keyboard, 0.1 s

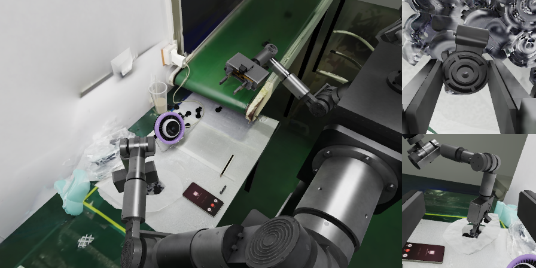R 99 612 725, -65 2 -76, -75 -19 63, 57. L -243 929 465, -1 100 1, 94 1 33, 27. Camera 969, 0 77 63, 100 1 0

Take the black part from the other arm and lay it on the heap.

R> x1 L> z15
